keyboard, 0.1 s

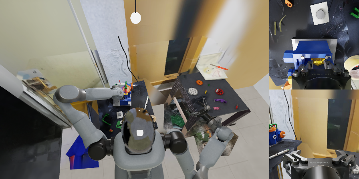R 444 1028 516, -43 24 87, 89 -4 45, 102. L -158 1145 642, -2 93 38, -100 -1 -3, 33. Camera 1247, -2 84 54, 100 2 0

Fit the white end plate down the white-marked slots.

L> a1 r11 s5
